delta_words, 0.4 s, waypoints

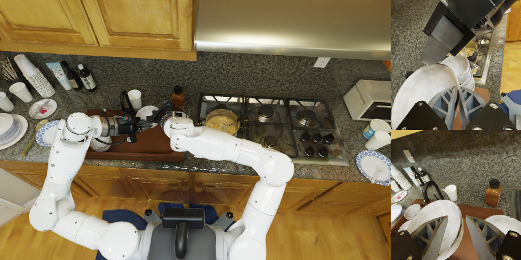R -147 743 606, -39 52 76, 92 23 31, 25. L -182 780 558, 72 53 45, 33 30 -89, 5. Camera 1113, 2 83 56, 100 -2 0

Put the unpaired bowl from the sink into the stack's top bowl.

R left 7 down 22 away 15 tipaway 1 tipright 2 open 1 L left 1 tipaway 0 close 5
